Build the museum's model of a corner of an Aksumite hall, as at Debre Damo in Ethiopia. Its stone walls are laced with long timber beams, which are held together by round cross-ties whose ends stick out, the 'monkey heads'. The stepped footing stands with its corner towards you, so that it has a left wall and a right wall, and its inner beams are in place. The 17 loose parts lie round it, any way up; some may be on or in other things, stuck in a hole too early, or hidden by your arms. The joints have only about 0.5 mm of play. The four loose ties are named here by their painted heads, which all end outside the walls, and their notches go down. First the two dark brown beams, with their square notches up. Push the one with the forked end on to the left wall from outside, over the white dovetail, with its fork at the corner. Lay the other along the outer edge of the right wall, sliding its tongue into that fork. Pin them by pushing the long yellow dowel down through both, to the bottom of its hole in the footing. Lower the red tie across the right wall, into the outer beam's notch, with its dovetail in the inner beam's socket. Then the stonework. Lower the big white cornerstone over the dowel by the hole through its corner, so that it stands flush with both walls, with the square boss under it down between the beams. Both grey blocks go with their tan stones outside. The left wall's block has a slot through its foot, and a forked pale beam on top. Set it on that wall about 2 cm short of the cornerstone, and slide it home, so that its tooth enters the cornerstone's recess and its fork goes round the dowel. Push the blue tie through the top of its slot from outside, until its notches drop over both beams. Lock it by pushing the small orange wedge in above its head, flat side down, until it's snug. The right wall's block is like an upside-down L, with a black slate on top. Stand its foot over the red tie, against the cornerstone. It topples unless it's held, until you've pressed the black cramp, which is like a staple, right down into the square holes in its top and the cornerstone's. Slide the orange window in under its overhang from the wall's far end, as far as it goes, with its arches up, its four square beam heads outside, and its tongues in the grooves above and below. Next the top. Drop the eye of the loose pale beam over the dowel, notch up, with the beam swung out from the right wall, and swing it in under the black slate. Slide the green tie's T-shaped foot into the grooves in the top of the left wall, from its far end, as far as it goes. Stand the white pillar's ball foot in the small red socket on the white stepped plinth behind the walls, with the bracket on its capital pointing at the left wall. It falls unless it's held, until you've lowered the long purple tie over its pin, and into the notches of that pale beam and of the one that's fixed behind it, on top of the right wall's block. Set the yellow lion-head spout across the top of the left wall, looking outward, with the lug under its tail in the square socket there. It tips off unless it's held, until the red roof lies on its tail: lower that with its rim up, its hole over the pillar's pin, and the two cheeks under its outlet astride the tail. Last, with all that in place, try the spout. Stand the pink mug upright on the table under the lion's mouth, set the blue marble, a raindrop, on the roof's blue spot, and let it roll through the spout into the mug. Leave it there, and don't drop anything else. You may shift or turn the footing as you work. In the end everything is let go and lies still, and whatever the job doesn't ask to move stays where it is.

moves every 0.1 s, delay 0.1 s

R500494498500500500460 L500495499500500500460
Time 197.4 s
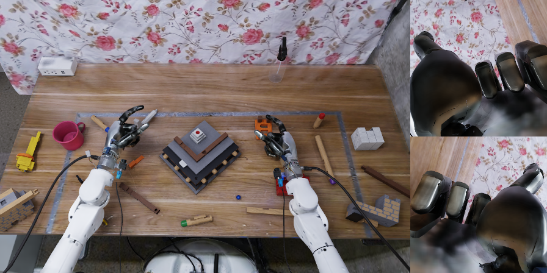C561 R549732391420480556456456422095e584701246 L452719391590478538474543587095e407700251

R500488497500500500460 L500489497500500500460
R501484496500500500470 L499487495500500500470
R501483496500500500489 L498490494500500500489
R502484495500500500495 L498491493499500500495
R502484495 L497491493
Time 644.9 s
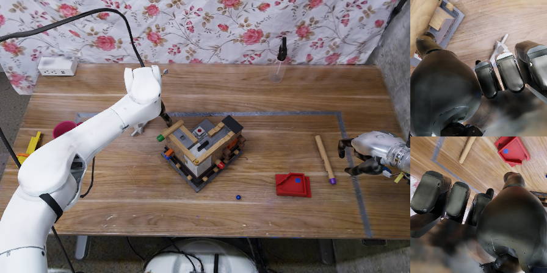C561 R596692339475597498508500400030e622663222 L463721391520589459442544568087e428641306

L494483510
L496476511
L499480509
L500487506
L500493504
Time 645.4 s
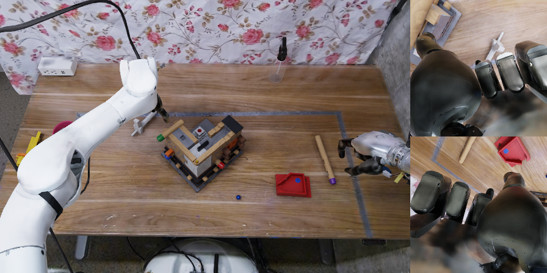C561 R596692339475597498508500400030e622663222 L462716393520589459441545568087e429639307

L500494503
L500494504
L500494504
L500495503
L500497502
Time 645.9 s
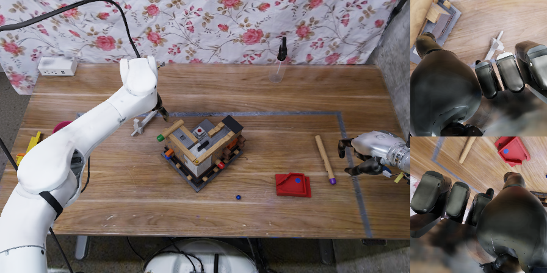C561 R596692339475597498508500400030e622663222 L462715394520589459441544568087e429638307

L500498501
hold
hold
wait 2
L496499503504505501460
L491498506508510503460
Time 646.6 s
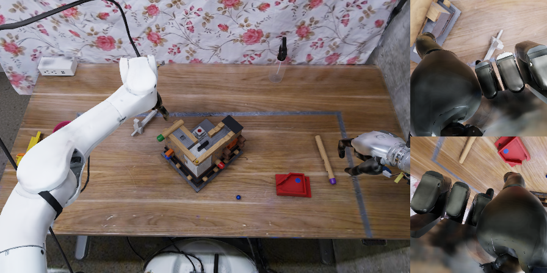C561 R596692339475597498508500400030e622663222 L462714395518590461443542571067e426638306

L488502505509514504467
L487509502509515505487
L488515499509515506494
L488519496508515506500
L489521496508515506500
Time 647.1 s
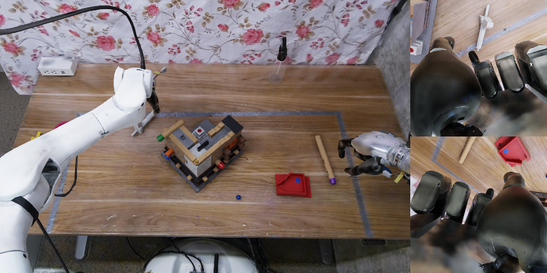C561 R596692339475597498508500400030e622663222 L458714399501597477462521590032e414640302

L488521496508515506500
L488522495507515506500
L488521496506515507500
L487521496506515508500
L488521497505516508500
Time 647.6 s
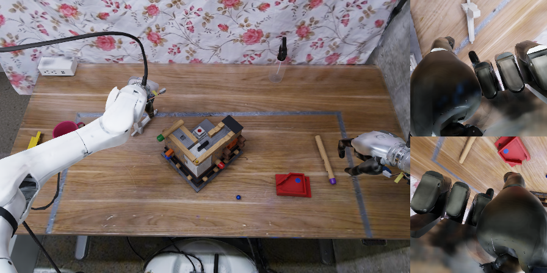C561 R596692339475597498508500400030e622663222 L454719401486599496488502599032e403642297

L488522496504516508500
L487521497504515508500
L487520498503515508500
L487519499503516509500
L486518500502516510500
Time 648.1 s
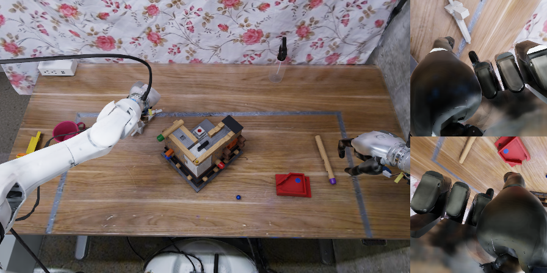C561 R596692339475597498508500400030e622663222 L451727401473595511518493598032e398643294

L486515502501515510500
L486512505500515510500
L487511506499516510500
L488512506497515511500
L488511506497513510500
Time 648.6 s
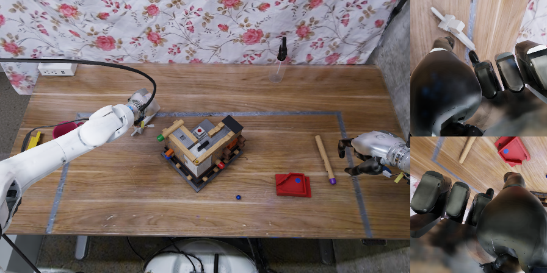C561 R596692339475597498508500400030e622663222 L445734402460590520546500589032e399642294

L493507505498509507500
L495506504499504504500
L497506503499502502500
L497508502499502502500
L496509502499502502500
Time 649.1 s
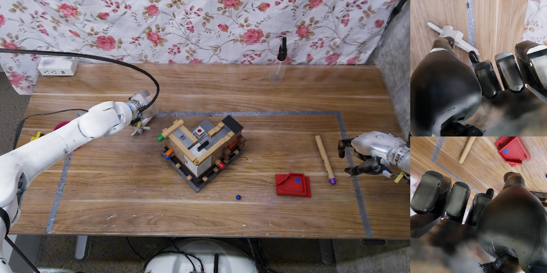C561 R596692339475597498508500400030e622663222 L442737405456587523554506584032e403641297

L496509501498502501500
L496510499498502501500
L497511499
L499510498
L500509496
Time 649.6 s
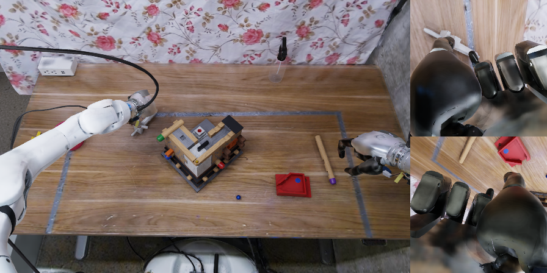C561 R596692339475597498508500400030e622663222 L441738407455586523556507583032e405642298

L500509494
L500508495
L499508495
L499508495
L499506496
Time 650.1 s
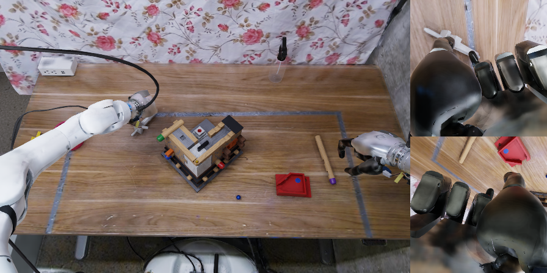C561 R596692339475597498508500400030e622663222 L441739406455586523556507583032e405642298

L499504498
L500502499
hold
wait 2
L498506501
L497511501
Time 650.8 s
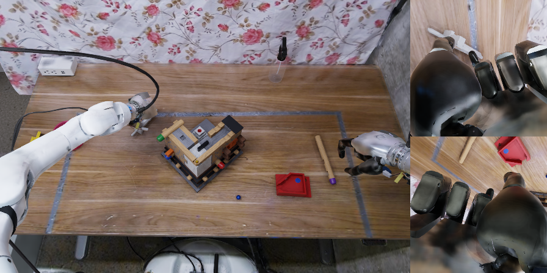C561 R596692339475597498508500400030e622663222 L441741406455586523556507583032e406643298

L497513500
L499509500
L500506501
L499506501
L499508501
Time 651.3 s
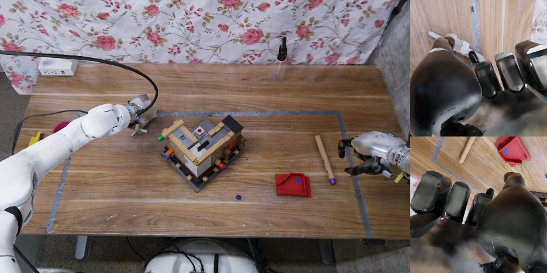C561 R596692339475597498508500400030e622663222 L439745406455586522556508583032e407645299

L498508501
L499508500
L500505500
L500503500
hold
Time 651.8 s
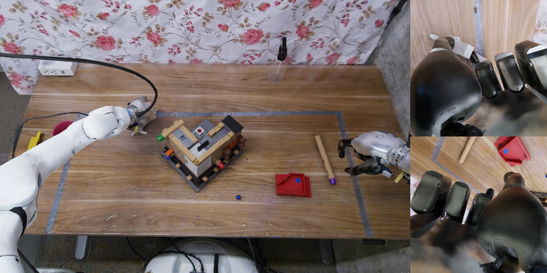C561 R596692339475597498508500400030e622663222 L438747406455586522556508583032e408647299

hold
hold
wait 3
L501500500500500501469
L501500500500500501469
L501500500500500500487
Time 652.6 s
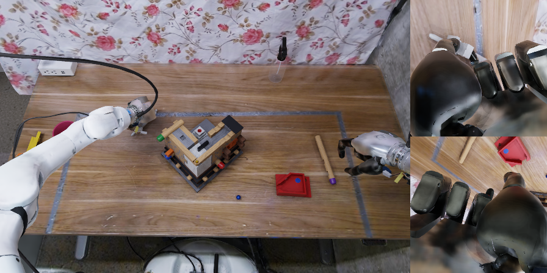C561 R596692339475597498508500400030e622663222 L439748406454586522556508583017e409647299

L500500499500500500487
L500500499500500500487
hold
hold
hold
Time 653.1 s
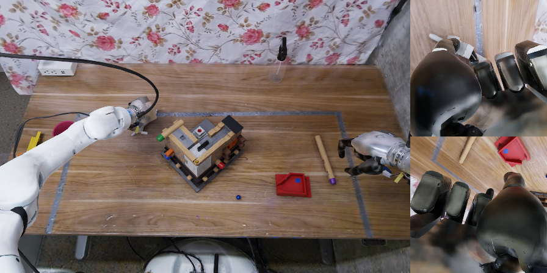C561 R596692339475597498508500400030e622663222 L439748406455586523556508583017e408646299

L499490500
L499480500
L499471503
L500464508
L500471509
L501481508
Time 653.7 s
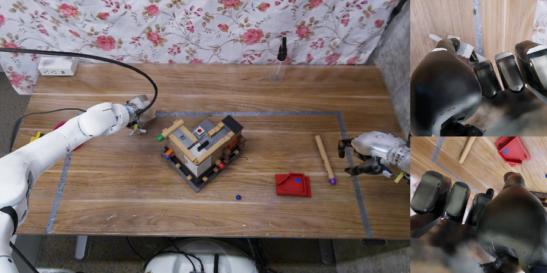C561 R596692339475597498508500400030e622663222 L439741404454586521556510582017e405643298

L500489507
L500491506
L500491506
L501491506
L501493505
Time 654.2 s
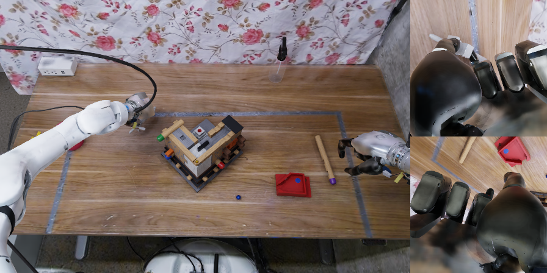C561 R596692339475597498508500400030e622663222 L439739405454586522556509582017e405642298

L501495504
L500497502
hold
hold
hold
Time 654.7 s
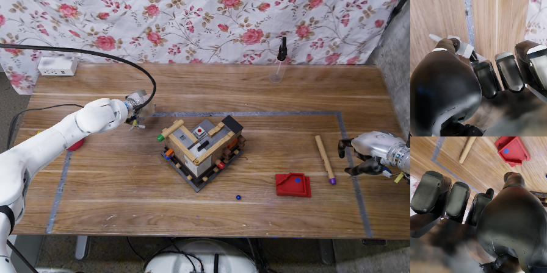C561 R596692339475597498508500400030e622663222 L439738406454586522556508583017e403641297

hold
L500497485500497500490
L500493471500493500490
L499492465500493500490
L497496464500492500490
L496500462500490500490
L497504460500490499490
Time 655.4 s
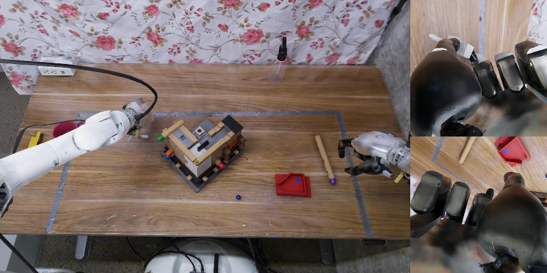C561 R596692339475597498508500400030e622663222 L438735391451586516543508590017e393639291

L499504474499494499490
L498507472499494500490
L497508465499491500490
L499512455498491499490
L499514454498491500490e488515483
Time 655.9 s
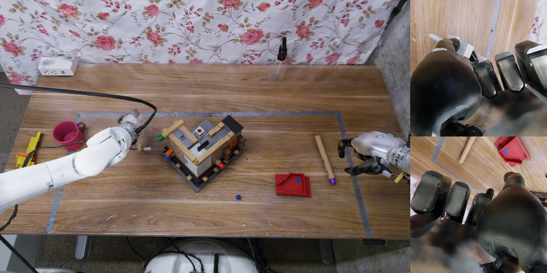C561 R596692339475597498508500400030e622663222 L437734377450586511530506595017e387640285

L499513454498490500490e490516484
L500514453498490499490
L500513467498494499490
L500513468498494499490
L498511463498491500490
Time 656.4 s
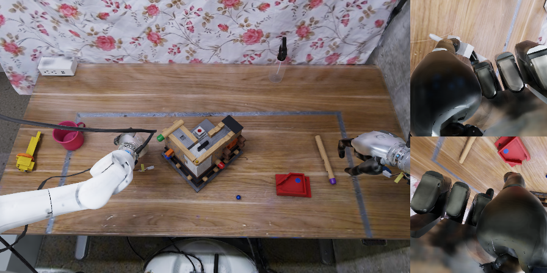C561 R596692339475597498508500400030e622663222 L436735363449586504516505599017e383645279

L500513455497490500490
L501512468497495500490
L502516473498497499490
L499517475499495500490
L499520471497495500490
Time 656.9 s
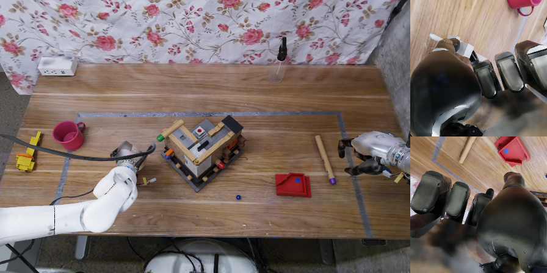C561 R596692339475597498508500400030e622663222 L435738350449586498504505600017e383648278

L501518474497497500490
L502514479
L501512483498498500490
L501513488
L501514492
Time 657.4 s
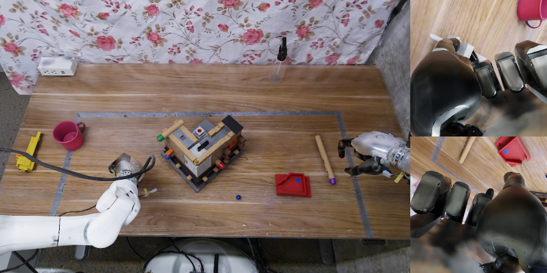C561 R596692339475597498508500400030e622663222 L435742343450586495500506600017e384651278

L500515493
L500514494
L500513494
L500512494
L500510493
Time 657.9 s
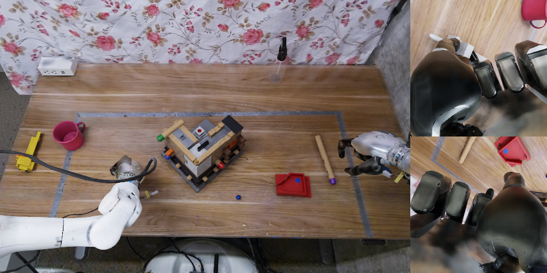C561 R596692339475597498508500400030e622663222 L435745343450586495500506600017e384653278

L500508493
L500507494
L500507494
L500506494
L500504496
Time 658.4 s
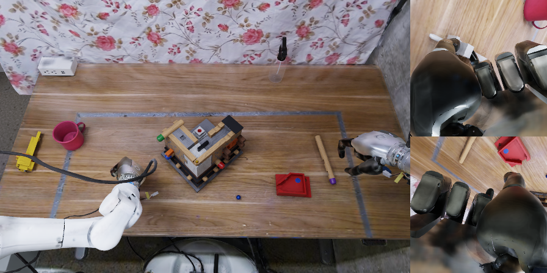C561 R596692339475597498508500400030e622663222 L435747342450586494500507600017e385653278

L500502498
L500502499
hold
hold
hold
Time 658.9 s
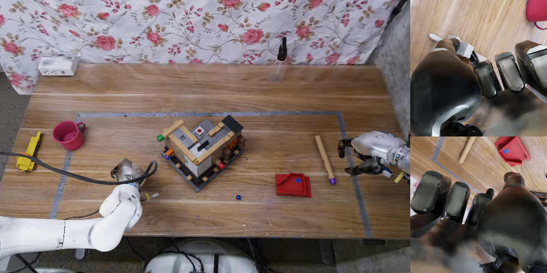C561 R596692339475597498508500400030e622663222 L435747342450586494500507600017e385654278

hold
L500499500500500500516
L500499500500500500516
L499499500500500500512
hold
L501496500
L502492501
